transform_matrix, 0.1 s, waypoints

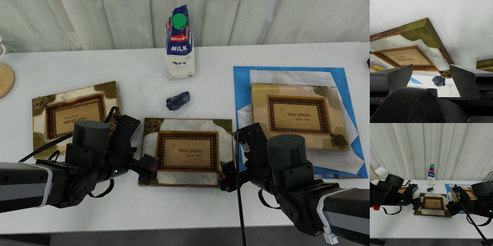R 374 -102 58, 53 43 -73, -43 88 21, 65. L 383 109 50, 46 -46 -76, 46 86 -24, 64. Camera 152 -5 702, 44 3 -90, 3 -100 -2
right matrix: -0.735 -0.428 0.526 0.374 -0.201 0.878 0.435 -0.102 -0.648 0.214 -0.731 0.058; gripper: 0.065
left matrix: -0.764 0.456 0.457 0.383 0.240 0.857 -0.455 0.109 -0.599 -0.238 -0.764 0.050; gripper: 0.064

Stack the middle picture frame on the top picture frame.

right matrix: -0.749 -0.413 0.518 0.378 -0.192 0.884 0.426 -0.099 -0.634 0.220 -0.742 0.054
left matrix: -0.766 0.417 0.489 0.377 0.202 0.878 -0.433 0.113 -0.610 -0.233 -0.757 0.053; gripper: 0.065
